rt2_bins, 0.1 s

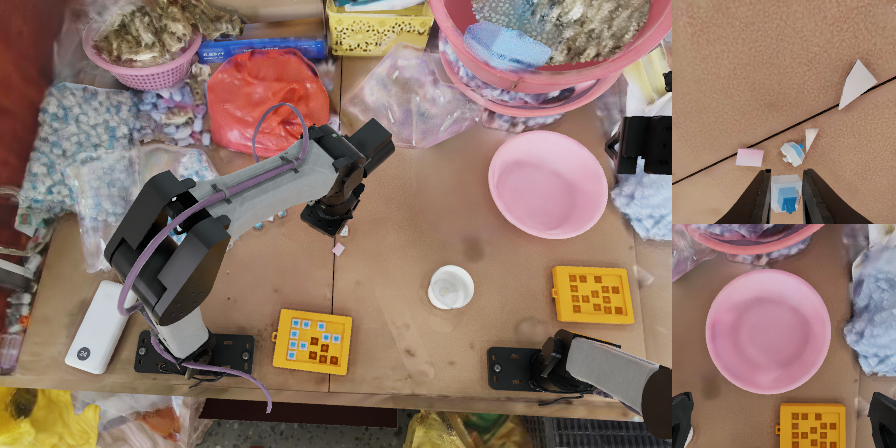R 276 -342 300, 46 0 -89, 1 -100 0, 90. L 241 75 69, 2 1 -100, 88 -47 1, 15. Camera -30 53 842, 32 2 -95, 5 -100 0

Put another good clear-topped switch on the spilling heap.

0 128 128 128 128 128 128 0 129 128 128 128 128 128 228
